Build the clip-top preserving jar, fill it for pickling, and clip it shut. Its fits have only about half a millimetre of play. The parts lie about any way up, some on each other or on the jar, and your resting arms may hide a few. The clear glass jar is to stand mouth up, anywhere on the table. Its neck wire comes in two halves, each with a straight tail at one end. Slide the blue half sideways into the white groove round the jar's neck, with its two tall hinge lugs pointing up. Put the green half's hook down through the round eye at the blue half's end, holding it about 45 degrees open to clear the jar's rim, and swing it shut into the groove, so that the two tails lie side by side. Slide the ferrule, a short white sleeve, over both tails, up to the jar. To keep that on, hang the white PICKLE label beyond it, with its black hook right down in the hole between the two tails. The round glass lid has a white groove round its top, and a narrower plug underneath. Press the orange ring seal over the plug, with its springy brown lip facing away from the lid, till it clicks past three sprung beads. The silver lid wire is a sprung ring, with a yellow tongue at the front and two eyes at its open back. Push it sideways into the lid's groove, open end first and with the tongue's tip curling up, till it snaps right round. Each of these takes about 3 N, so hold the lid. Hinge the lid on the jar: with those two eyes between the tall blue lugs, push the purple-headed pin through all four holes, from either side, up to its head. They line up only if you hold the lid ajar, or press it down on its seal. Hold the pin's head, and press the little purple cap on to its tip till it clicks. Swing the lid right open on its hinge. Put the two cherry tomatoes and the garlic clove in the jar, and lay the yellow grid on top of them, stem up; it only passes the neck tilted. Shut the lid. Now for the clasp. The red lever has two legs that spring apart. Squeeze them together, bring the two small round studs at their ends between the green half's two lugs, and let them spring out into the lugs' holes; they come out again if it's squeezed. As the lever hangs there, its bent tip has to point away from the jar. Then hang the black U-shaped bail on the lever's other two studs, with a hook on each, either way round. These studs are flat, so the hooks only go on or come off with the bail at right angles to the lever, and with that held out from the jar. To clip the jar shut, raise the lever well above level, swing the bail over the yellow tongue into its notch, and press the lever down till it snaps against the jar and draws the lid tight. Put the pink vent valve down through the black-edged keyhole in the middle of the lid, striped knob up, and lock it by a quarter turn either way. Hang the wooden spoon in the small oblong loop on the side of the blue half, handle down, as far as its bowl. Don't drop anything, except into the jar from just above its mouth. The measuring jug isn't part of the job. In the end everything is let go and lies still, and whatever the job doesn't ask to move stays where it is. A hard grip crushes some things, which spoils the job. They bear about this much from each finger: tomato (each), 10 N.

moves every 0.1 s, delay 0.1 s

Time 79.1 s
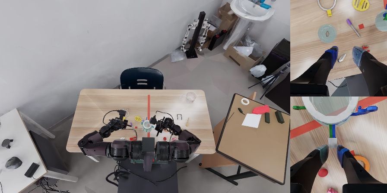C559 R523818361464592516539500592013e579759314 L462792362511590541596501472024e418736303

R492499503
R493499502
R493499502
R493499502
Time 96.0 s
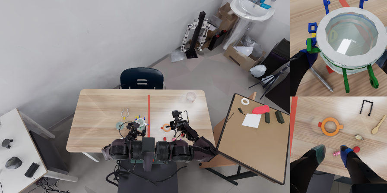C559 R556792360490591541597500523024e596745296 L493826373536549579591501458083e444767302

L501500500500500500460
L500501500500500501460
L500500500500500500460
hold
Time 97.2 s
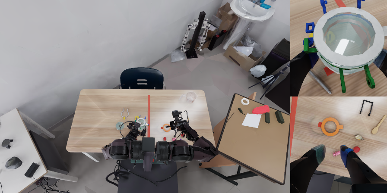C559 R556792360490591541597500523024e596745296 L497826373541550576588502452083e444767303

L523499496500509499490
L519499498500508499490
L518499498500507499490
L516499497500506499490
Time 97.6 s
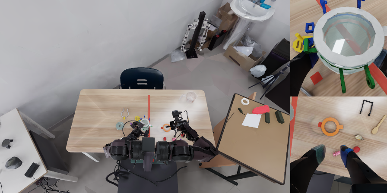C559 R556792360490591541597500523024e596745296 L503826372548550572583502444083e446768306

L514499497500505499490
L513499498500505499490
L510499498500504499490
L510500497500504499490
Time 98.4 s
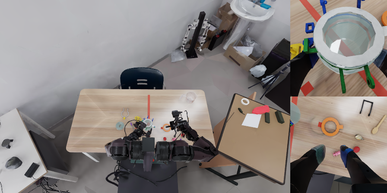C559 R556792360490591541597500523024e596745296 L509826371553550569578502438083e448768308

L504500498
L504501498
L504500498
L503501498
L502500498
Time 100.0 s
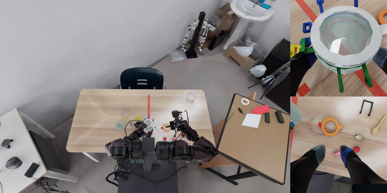C559 R556792360490591541597500523024e596745296 L510827370555550567577502436090e448768308

L498500502
L498499502
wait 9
L498498497
L495496493
L493495492
L492496491
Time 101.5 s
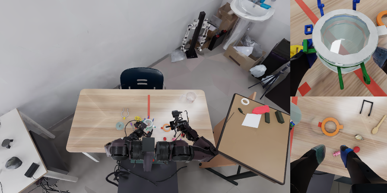C559 R556792360490591541597500523024e596745296 L509825369555549568577502436090e446767306

L487490484
L480485476
L481488479
L480489479
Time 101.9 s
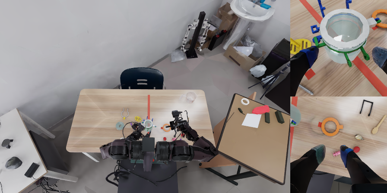C559 R556792360490591541597500523024e596745296 L504820363555549568577502436090e439764302

L476486477
L479489481
L474492484497500501460
L469490486497499501460
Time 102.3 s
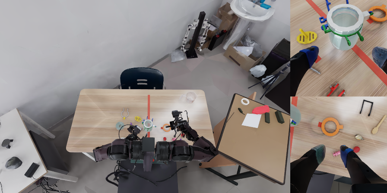C559 R556792360490591541597500523024e596745296 L496815356555549567577501436077e430757297

L464489486497499503460
L463493485496500503462
L463494486496501502474
L463496488497500503489
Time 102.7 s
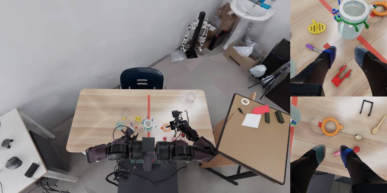C559 R556792360490591541597500523024e596745296 L483811351554552566577500436021e423747295

L464503487499505502500
L465510486500510500500
L458517487500511502500
L471512492500507502500
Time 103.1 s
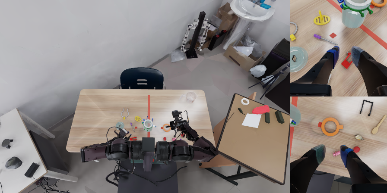C559 R556792360490591541597500523024e596745296 L471812346563551559569498428020e420740294

L474512493500507502500
L474513490501510499500
L465519491502510501500
L476514494501508501500
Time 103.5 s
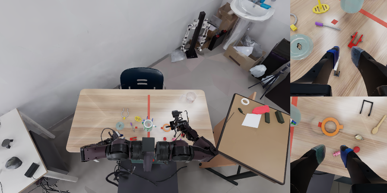C559 R556792360490591541597500523024e596745296 L459817342570551551560499420020e420741295

L482511496501506501500
L485509496501506499500
L484511495500506500500
L488508497501505500500
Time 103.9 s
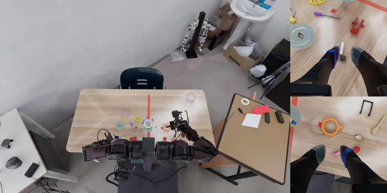C559 R556792360490591541597500523024e596745296 L452821339574550545552499415020e422745297

L491506499501504500500
L493505499
L494505499500502500500
L495504498500503499500
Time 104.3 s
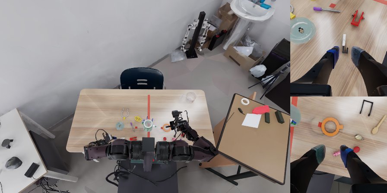C559 R556792360490591541597500523024e596745296 L449822339576549542549500413020e424748299

L494505499
L495505499500502500500
L497504499
hold
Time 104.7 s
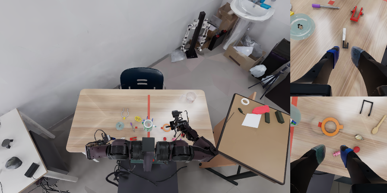C559 R556792360490591541597500523024e596745296 L446824338577549540546500411020e426751300

hold
hold
hold
L506504503500502500500
L512508506500503500500
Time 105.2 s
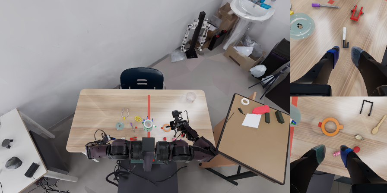C559 R556792360490591541597500523024e596745296 L447825338577550539545500411020e427752301

L512506507
L511506506500502499500
L508507505
L509506505500502500500
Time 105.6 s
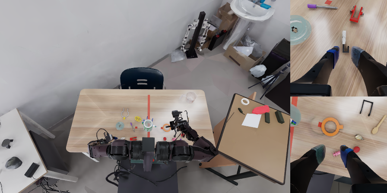C559 R556792360490591541597500523024e596745296 L451827340579549537543500410020e429755303

L508504504
L506504504
L506504504
L506505503
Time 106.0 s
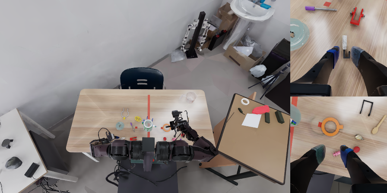C559 R556792360490591541597500523024e596745296 L454828342580548536542500409020e431756304

L507505503
L504503502
L501501501
L500501500500500500481
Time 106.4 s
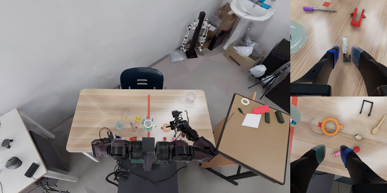C559 R556792360490591541597500523024e596745296 L455830342580548536542499409020e432757305

L500501500500500500481
L500501500500500500492
hold
hold
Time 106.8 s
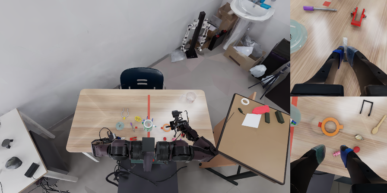C559 R556792360490591541597500523024e596745296 L455830342580548536542500409005e432757305

hold
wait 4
R494501501507497498495 L498485499
R488501503514493496495 L496470498
R489503498509493498500 L492474497
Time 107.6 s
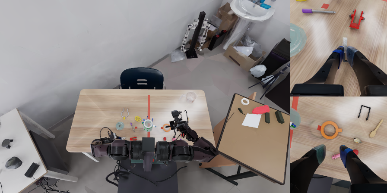C559 R555792362491586550596494527020e596745295 L457825343581547535540499409005e428754304

R490504497507494499500 L498478501495497500497
R490502501511493497500 L512476507490494499497
R489503499510493497500 L516472509493494497497
R488504498509493498500 L515474509493495497497
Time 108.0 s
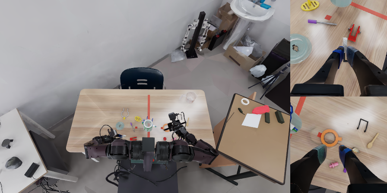C559 R552792362490579560593486534020e595745292 L460816345579549536546491412005e422744300

R487503500510493498500e494509490 L519476510491494498497
R487504499510493498500e493510490 L523474512492494497497
R486504499510494499500 L523473512492495497496
R488503500510493498500 L523474513492495497496
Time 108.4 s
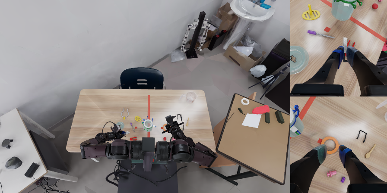C559 R547792363486568572589476540020e594747289 L468809348577553535553478418005e419738299

R488505499509493498500 L523472515493495496496
R489505500510494498500 L523473515493494497496e497489507
R488505499511494498500 L524473516492494497496e498491508
R489505499510494498500 L524474515493496497496
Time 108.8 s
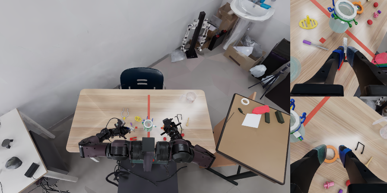C559 R542792364480556580583467544020e592749288 L478800353576555534558465427005e418736301

R488506500511492497500 L521480515491493495496
R486505501515491496500e489512491 L520488512487491494496
R484506501516491496500e487514491 L521493510485491493496
R484508499514491497500 L523493511485492492496
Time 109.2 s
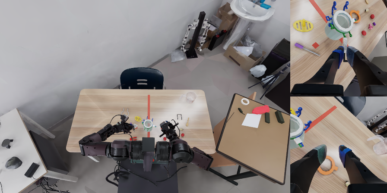C559 R537793365472539588576453545020e590752286 L484796358575557534564450442005e420738303

R484506501515491496500 L523494511485491492496
R484505502516491496500 L522494511486491492496
R484503503517490496500 L523498505483489490496
R484503504517490496500 L524503500480490489496
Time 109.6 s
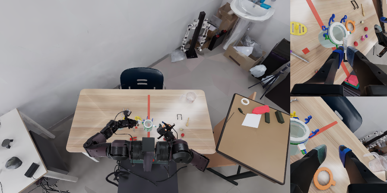C559 R531794365461521590566439543020e585757285 L491793364575558533567436461005e426750303

R484503504517491496500e481517499 L524500504482490489496
R484503504517491496500e479518500 L523496509484490490496
R486503505517492496500 L524496508484491491496
R485504504517491496500 L523495509484490491496
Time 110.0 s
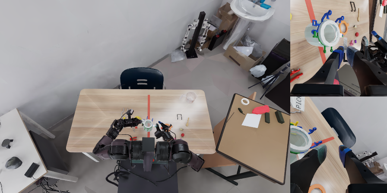C559 R524795365449503586556425535020e579763286 L499795366576558529563423489005e436762302

R485502505516491497500 L521493510486491491496
R486503504513493497500 L518494509489493492496
R489502504511495497500e481511503 L514495508491494494496
R492500503506497498500e483509497 L508496505495497496496e520510501
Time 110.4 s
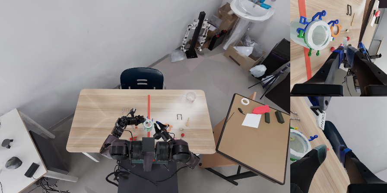C559 R519796366439488578548416525020e574766289 L506794369577557528557418510005e445767304

R499500503 L507496504496498497496e521510500
L507498504494496497496
R498501499 L509499501493496496496
L507498503494496497496
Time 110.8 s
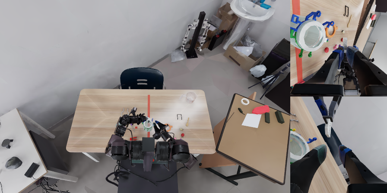C559 R519795367440488579548416524020e571768288 L508793370578556527553417518005e451770305

Re490504494 L507497504495497497496e520506501
Re489504493 L505497504496498497496e522507500
L505497502497498497496
L502499500
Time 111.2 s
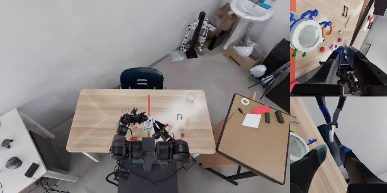C559 R519795367439487579549416524020e569769287 L510792371579555527550417524005e456772306

hold
hold
hold
hold
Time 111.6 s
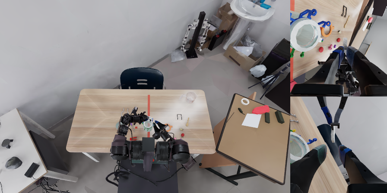C559 R519795367439487579549416524020e569769287 L510792372579555527550417524005e457772306

hold
hold
hold
R497500506501499501500
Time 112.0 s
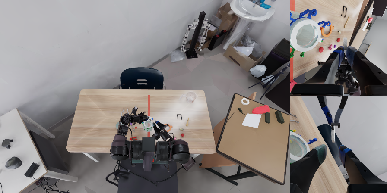C559 R519795367439487578549416524020e568769287 L510792372579555527550417524005e457772306

R494500511501498501500
R493498514
R494496512502499502500
R494498509
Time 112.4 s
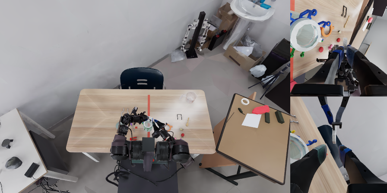C559 R517796370438486577549416524020e566770290 L510792372579555527550417524005e457772306

R494498508e490504503
R496497507e491503500
R497496507
R497498507
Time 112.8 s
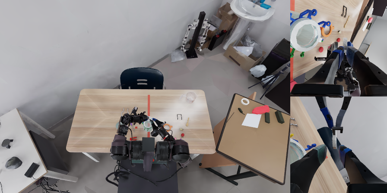C559 R515796372438485577550417525020e563771291 L510792372579555527550417524005e457772306

R497497506
R498497505
R499498503
R500498502500500500480
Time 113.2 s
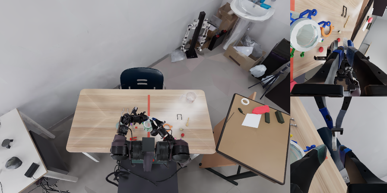C559 R514796373438485577550417525020e563772292 L510792372579555527550417524005e457772306

R500499502500500500480
R500499502500500499492
R500499502
hold
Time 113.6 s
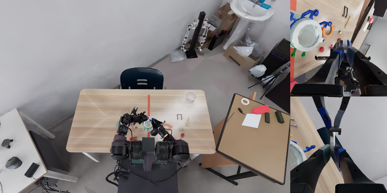C559 R514796373438486577550417525005e563772292 L510792372578556527550417525005e457772306

hold
hold
hold
hold
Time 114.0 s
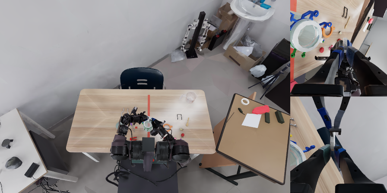C559 R514795374438486577550417525005e563772292 L510792372578556527550417525005e457772306

hold
L501500500500500500514
L501500500500500500510
L500500500500500500507
hold
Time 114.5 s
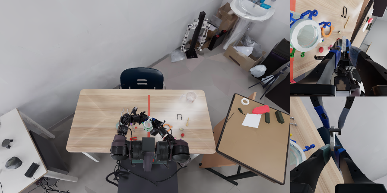C559 R514796374438487577549417525005e563772292 L510792372579555527550417525015e457772306

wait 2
L494497498
L489493496
L481488494
L475486493e496500492
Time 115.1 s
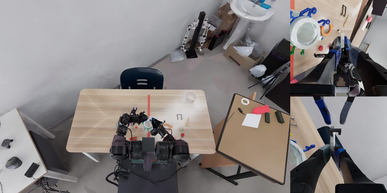C559 R514796374438486577549417525005e563772292 L507789370580555527549416524015e456772305

L482492495e501501494
L493498500
L501500498
L500500500
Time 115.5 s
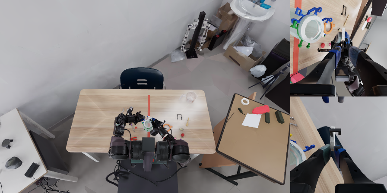C559 R514796374438486577549417525005e563771292 L503787369579555527550417524015e454772303

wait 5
R501502495492500501496 L490502498503503507500
R503505491484499501496 L480503496506506514500
R505506487481499501496 L473503496508507519500
R506506487481499501496 L472503496509507519500
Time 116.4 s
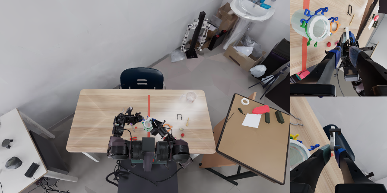C559 R514797371437499577550423540005e566770288 L497788367572565525562424517015e450770303

R505504488481500501496 L472503497509508519500
R506504488481500501496 L471503497508507519500
R505504488480499501496 L471503497508507519500e470482500
R506505488480499500496 L472502496508507519500e468479499
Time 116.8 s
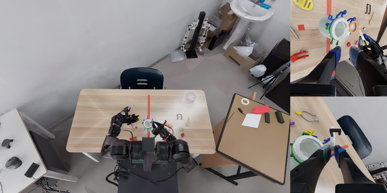C559 R516800367436520574551438560005e571767284 L487790366557578527580441502015e442766303

R506504488481499500496 L470502496508508520500
R505505488481499501496 L470501498509508520500
R505505488481500501496 L471502498509507519500
R505504489481500501496 L472502496508507519500
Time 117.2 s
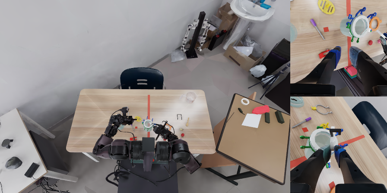C559 R517802362434538565551458576005e575765282 L477790364539587531592463488015e432758302

R505504488481499500496 L472504495507507519500e477476494
R506504489481499500496 L472503496507508519500e478474494
R505504490481499501496 L470503495507508520500
R505505492482499501496e512494512 L471502496508507519500
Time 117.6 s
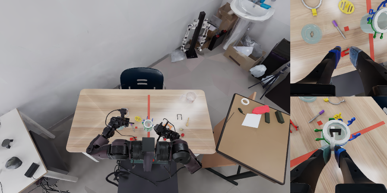C559 R519805356433555550550484585005e577764283 L466791363519591538597490476015e426752300

R504516496487500500496e511496516 L483502496504505511500
R503527498492499498496 L493502497501502504500
R502526498494500499496
R500520500495500500496
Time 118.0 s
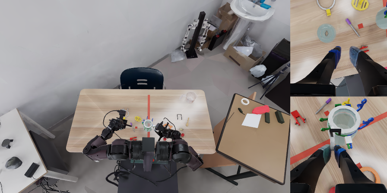C559 R521812355433561542550495586005e579763287 L462792362512591540596500472015e424748298

R498518501496499501496e502500513
R498517501497500500496e504499514
R501514501497500499496
R502511501
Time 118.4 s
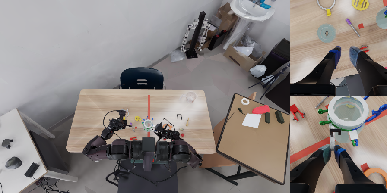C559 R520819355433563539549500587005e579764290 L462792362512591541596500472015e424748298

R501509501498500500496
R499506500
R499504503e503498509
R500503505e504497511
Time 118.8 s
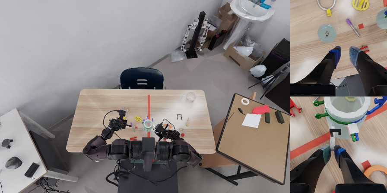C559 R520821355432563537549502587005e579764292 L462792362512591541596500472015e424748298

R505504507
R505503506
R503501503
hold
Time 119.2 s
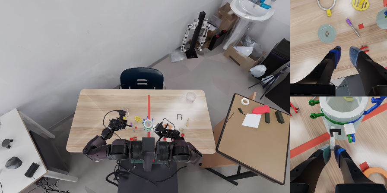C559 R521822357433564537549501587005e579764295 L462792362512591541596500472015e424748298

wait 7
R503500502500495500496
R505499504500489500496
R508499506500487498496
R508499506501488498496
